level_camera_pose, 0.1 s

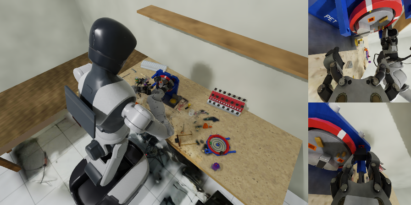R 152 928 994, 60 0 80, 57 -71 -42, 35. L -14 1042 1011, 98 14 11, 17 -94 -30, 103. Camera 1164, 0 77 63, 100 0 0
R538732499560500580557429458035 L496760503598514511517406470103

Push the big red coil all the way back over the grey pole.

R538732499560500580557429458000 L496760503598514511517406470102
